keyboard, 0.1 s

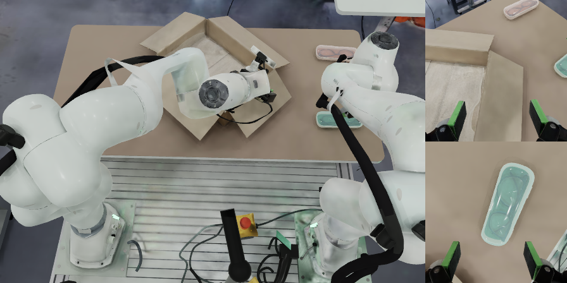R 429 1014 630, 1 100 7, 25 6 -97, 87. L 150 926 648, 43 70 57, 80 0 -60, 87. Camera 1111, 0 90 44, 100 0 0

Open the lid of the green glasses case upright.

R> d6 f2 s3 k1 e6 j1 L> d15 f1 s4 i1
